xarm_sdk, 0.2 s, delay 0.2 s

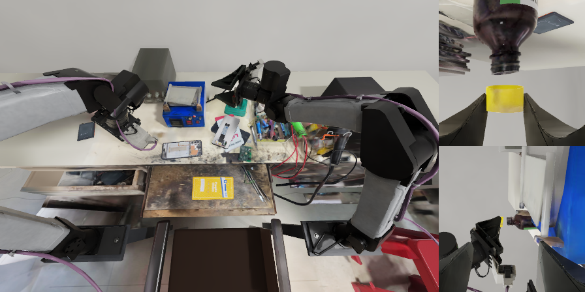R 467 -6 255, 51 85 -12, 3 -16 -99, 56. L 361 356 229, 30 49 -82, -85 53 1, 29. Camera 53 -4 633, 45 -1 -89, -2 -100 1
right.set_servo_cartesian([467.0, -5.7, 255.5, -96.9, -6.0, -30.5])
right.set_gripper_position(542)
left.set_servo_cartesian([361.1, 355.7, 229.5, 179.6, 35.0, -122.2])
left.set_gripper_position(285)

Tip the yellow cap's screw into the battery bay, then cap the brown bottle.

right.set_servo_cartesian([467.0, -5.7, 255.5, -96.9, -6.0, -30.6])
right.set_gripper_position(548)
left.set_servo_cartesian([359.9, 357.8, 223.1, 179.4, 35.2, -122.4])
left.set_gripper_position(0)
